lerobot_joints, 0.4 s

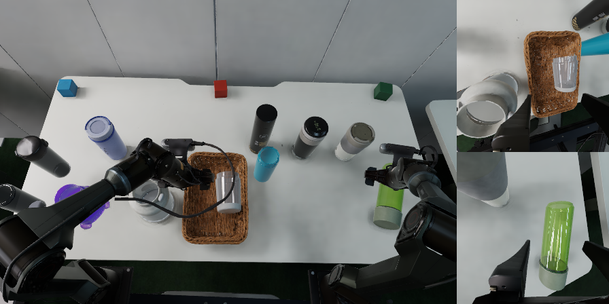R joints -29 98 -52 -20 28 0, 296 -518 106, 21 -30 -93, -27 -93 24, 97. L joints -37 91 -61 -8 51 -28, 254 89 179, 10 -24 -97, -10 -97 23, 91. Camera 5 1 923, 42 -2 -91, 1 -100 2
{"right_j1.pos": -28.6, "right_j2.pos": 98.0, "right_j3.pos": -52.0, "right_j4.pos": -19.7, "right_j5.pos": 28.3, "right_j6.pos": -0.4, "right_grip.pos": 99, "left_j1.pos": -36.5, "left_j2.pos": 90.9, "left_j3.pos": -60.9, "left_j4.pos": -7.9, "left_j5.pos": 50.9, "left_j6.pos": -28.3, "left_grip.pos": 92}

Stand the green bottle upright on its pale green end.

{"right_j1.pos": -30.0, "right_j2.pos": 105.4, "right_j3.pos": -65.9, "right_j4.pos": -16.1, "right_j5.pos": 47.9, "right_j6.pos": -2.5, "right_grip.pos": 100, "left_j1.pos": -30.4, "left_j2.pos": 105.7, "left_j3.pos": -73.8, "left_j4.pos": -24.5, "left_j5.pos": 58.9, "left_j6.pos": -16.1, "left_grip.pos": 91}
